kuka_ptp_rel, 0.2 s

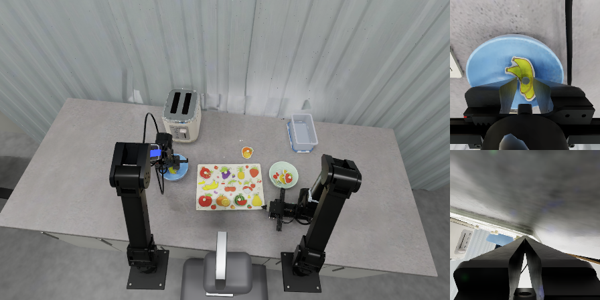R joints -14 127 25 22 -57 -101, 234 -165 18, 28 79 -54, -95 14 -29, 0. L joints -1 119 64 -16 -1 -5, 406 250 41, 27 0 -96, -6 100 -1, 25. Camera -104 19 1037, 52 -1 -86, 2 -100 2

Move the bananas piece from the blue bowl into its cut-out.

L: GRIP(23.8)
